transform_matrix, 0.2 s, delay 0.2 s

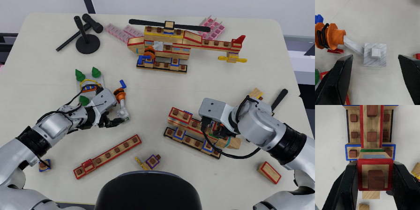R 256 -171 120, 10 21 -97, 92 -39 1, 31. L 323 124 69, 38 -59 -71, -84 -54 0, 55. Camera 63 -5 700, 42 1 -91, 1 -100 0
right matrix: 0.380 0.920 0.100 0.256 0.895 -0.393 0.210 -0.171 0.232 0.009 -0.973 0.120; gripper: 0.031
left matrix: 0.387 -0.840 0.381 0.323 -0.599 -0.543 -0.589 0.124 0.701 0.000 -0.713 0.069; gripper: 0.055

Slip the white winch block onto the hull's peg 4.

right matrix: 0.386 0.918 0.090 0.254 0.893 -0.397 0.211 -0.171 0.229 -0.001 -0.973 0.117; gripper: 0.000
left gripper: 0.056
